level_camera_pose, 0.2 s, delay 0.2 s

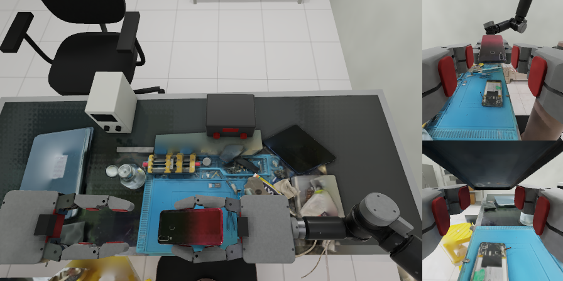R -94 572 20, -100 0 1, 1 3 100, 70. L -201 528 21, 100 6 0, 0 3 -100, 70. Base. Camera 732, -2 92 39, 100 2 0
R476643255400500501501503600070 L450632255600506500500503400070 B500500500

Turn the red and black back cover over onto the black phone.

R476643255400500501501503600069 L450632255600507500500503400071
